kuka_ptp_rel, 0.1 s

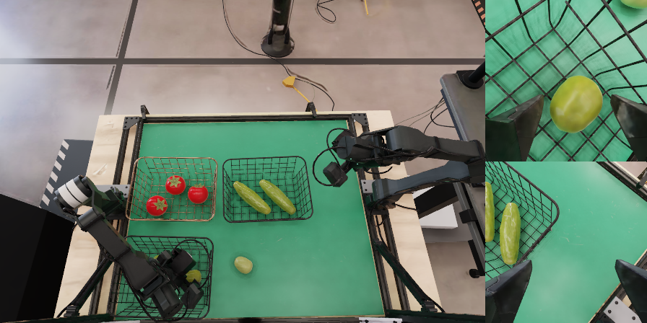R joints -4 59 67 -79 19 41, 69 -273 223, 35 30 -89, 66 -75 1, 79. L joints -50 106 64 -36 -21 -96, -239 181 36, 8 -43 -90, -68 -68 27, 64. Camera -309 12 1033, 43 0 -90, -2 -100 -1

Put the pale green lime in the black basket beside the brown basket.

R: GRIP(79.8)
L: PTP_REL {A1 0.09, A2 -0.01, A3 0.06, A4 -0.02, A5 0.12, A6 0.01}
L: GRIP(64.3)
